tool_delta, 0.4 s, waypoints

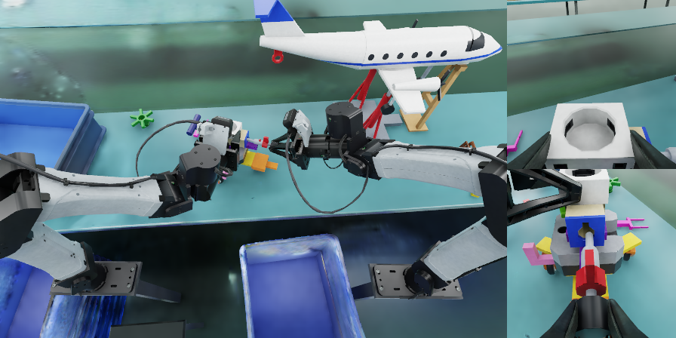R 53 565 389, -88 38 27, 30 2 95, 20. L -67 530 405, 27 18 94, 96 0 -28, 48. Camera 714, -1 87 49, 100 1 0

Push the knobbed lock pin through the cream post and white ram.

R505500510499500500489 L500500500500500500498
